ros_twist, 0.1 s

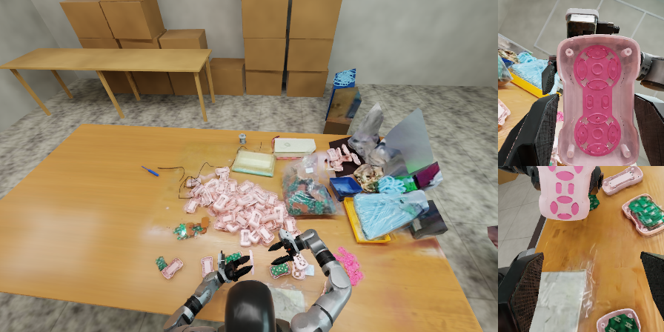R 275 -89 149, -19 91 -37, 91 2 -41, 65. L 256 5 161, 25 -89 38, -88 -4 48, 48. Camera -63 -5 1036, 69 -2 -72, -6 -100 -3

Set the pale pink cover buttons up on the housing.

right_twist: {linear: {x: 0.000, y: 0.027, z: 0.056}, angular: {x: 0.25, y: 0.31, z: -0.14}}
right_gripper: {position: 0.066}
left_twist: {linear: {x: 0.003, y: -0.016, z: 0.025}, angular: {x: -0.32, y: 0.18, z: 0.18}}
left_gripper: {position: 0.004}
